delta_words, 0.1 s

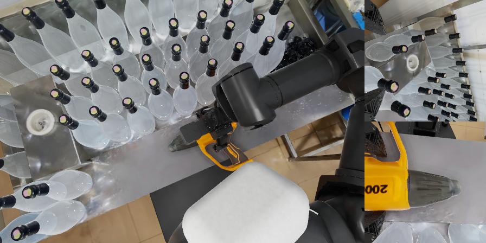R 82 816 118, -15 98 -8, -45 1 90, 91. L -498 520 -113, 12 58 81, 99 0 -14, 92. Camera 845, 0 98 20, 100 0 0

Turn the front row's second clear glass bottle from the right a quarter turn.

R right 5 up 34 away 5 tipaway 0 open 1
